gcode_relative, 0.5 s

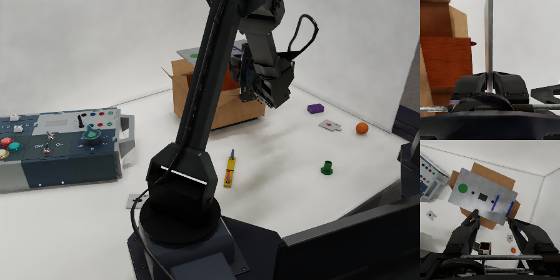R 457 -67 292, 30 15 -94, 44 -90 0, 66. L 440 -4 209, 100 4 4, -4 1 100, 6. Camera -395 415 586, 76 -33 -56, -39 -92 0

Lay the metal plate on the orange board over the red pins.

T1 G91 G1 X0.0 Y0.0 Z0.0 A0.0 B0.0 C0.0 S67.2
T2 G91 G1 X-0.9 Y-0.8 Z-0.9 A0.0 B0.0 C0.0 S0.0
